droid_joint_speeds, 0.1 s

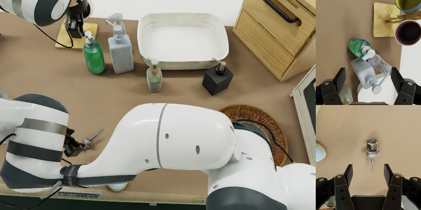R joints 48 42 33 -69 -39 92 -49, 311 234 104, 27 -27 -92, 74 67 2, 58. L joints -34 -1 15 -106 11 126 -112, 628 238 276, 38 6 -92, 93 0 38, 78. Camera -3 1 851, 52 -1 -86, 4 -100 4

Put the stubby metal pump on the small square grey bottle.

[0.10, 0.14, -0.03, 0.21, -0.04, -0.09, -0.09, 0.34, 0.00, 0.00, 0.00, 0.00, 0.00, 0.00, 0.00, 0.11]
